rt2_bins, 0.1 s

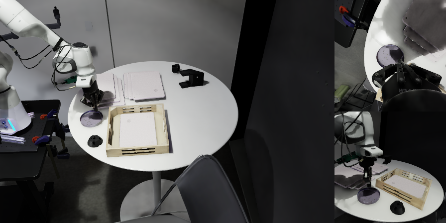R 464 -57 52, 7 -10 -99, 73 69 -1, 2. Camera 828 -1202 1006, 0 76 -65, 100 0 0

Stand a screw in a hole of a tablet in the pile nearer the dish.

0 129 138 128 122 125 123 251
